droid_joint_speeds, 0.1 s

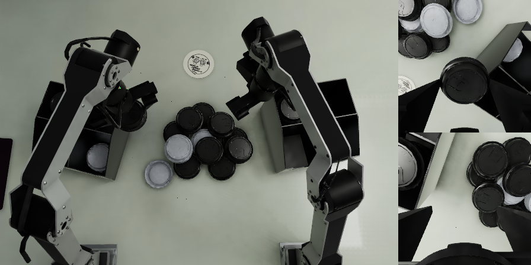R joints 19 125 123 -90 -3 -14, 385 -147 176, -6 3 -100, -54 84 5, 87. L joints -20 116 114 -87 -1 -45, 361 161 188, 0 0 -100, -42 91 0, 80. Camera 151 -2 856, 23 -1 -97, -2 -100 1

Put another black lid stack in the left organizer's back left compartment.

[0.19, 0.15, -0.34, 0.47, -0.15, 0.65, 0.00, 0.69, 0.11, 0.17, -0.07, -0.01, 0.63, 0.21]
